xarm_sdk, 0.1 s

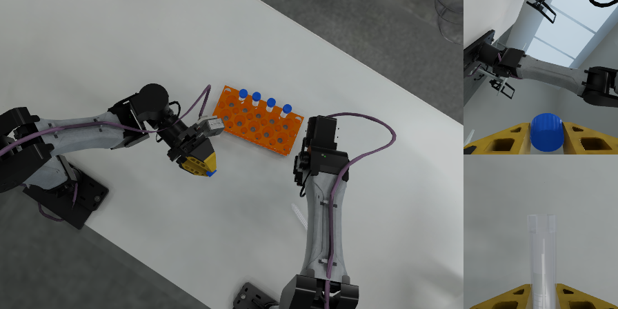R 350 -210 71, 8 -25 -97, 41 -88 26, 13. L 219 13 184, -23 -97 -4, 48 -15 86, 20. Camera 211 -50 971, 8 5 -100, 55 -84 0
right.set_servo_cartesian([350.2, -210.3, 71.4, 165.0, 1.8, 24.5])
right.set_gripper_position(118)
left.set_servo_cartesian([218.7, 13.4, 183.7, 92.7, 30.3, -12.3])
left.set_gripper_position(177)

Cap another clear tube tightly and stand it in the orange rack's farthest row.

right.set_servo_cartesian([332.4, -177.1, 114.7, 166.2, -3.3, 34.7])
right.set_gripper_position(0)
left.set_servo_cartesian([218.8, 13.2, 183.7, 92.7, 30.2, -12.3])
left.set_gripper_position(65)
